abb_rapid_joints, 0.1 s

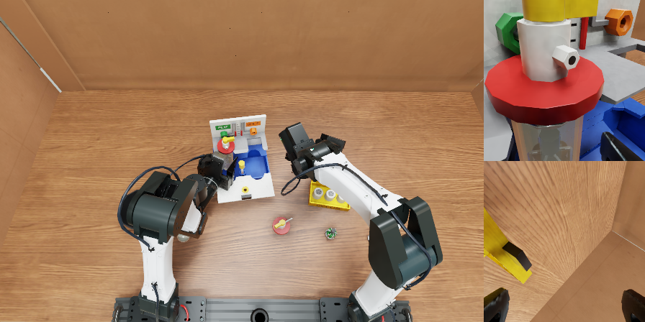R joints 27 103 75 -47 52 -44, 392 -208 165, 48 -64 -60, 67 -18 72, 79. L joints -15 122 30 85 12 2, 425 104 95, 89 -44 -12, -45 -89 0, 57. Camera -18 47 923, 46 1 -89, 1 -100 -1
T_ROB_R: MoveAbsJ [26.7,103.1,74.8,-46.8,51.8,-43.8], vmax, fine, tool0;
T_ROB_R: g_MoveTo 78.8;
T_ROB_L: MoveAbsJ [-14.7,121.6,29.8,85.2,12.0,1.8], vmax, fine, tool0;
T_ROB_L: g_MoveTo 57.1;

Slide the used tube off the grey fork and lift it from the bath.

T_ROB_R: g_MoveTo 78.7;
T_ROB_L: MoveAbsJ [-14.7,123.0,32.0,85.3,11.1,1.4], vmax, fine, tool0;
T_ROB_L: g_MoveTo 58.2;
